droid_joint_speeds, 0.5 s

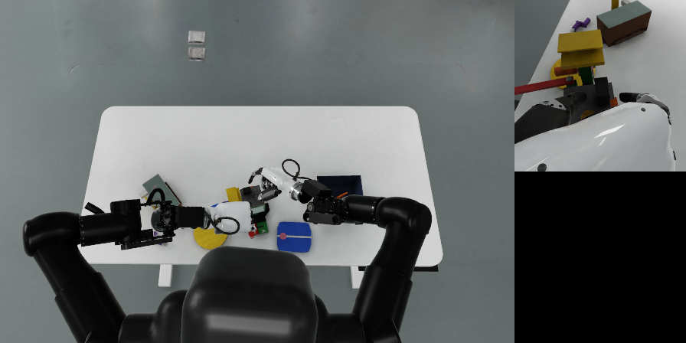R joints 84 -24 -31 88 -29 -24 1, 419 -11 147, -13 82 -56, 99 12 -5, 37, tips -19 114 202, -19 175 220, -32 110 174, -53 115 167, -72 125 156. L joints -81 36 7 -110 116 -9 -7, 278 25 199, -13 -3 -99, 9 -100 2, 35, tips 30 110 190, 32 181 200, 39 126 149, 60 131 142, 82 135 135. Camera 15 -40 1221, 40 1 -92, -2 -100 -2

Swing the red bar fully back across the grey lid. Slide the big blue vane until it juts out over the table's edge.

[0.08, -0.12, -0.06, 0.19, 0.02, -0.01, -0.14, 0.49, 0.000, 0.000, 0.000, 0.000, 0.002, 0.000, 0.000, 0.000, 0.000, 0.000, 0.000, 0.000, 0.000, 0.000, 0.000, 0.00, -0.16, 0.04, 0.05, 0.14, 0.00, 0.07, 0.63, 0.000, 0.000, 0.000, 0.000, 0.000, 0.000, 0.000, 0.000, 0.000, 0.000, 0.000, 0.000, 0.000, 0.000, 0.000]
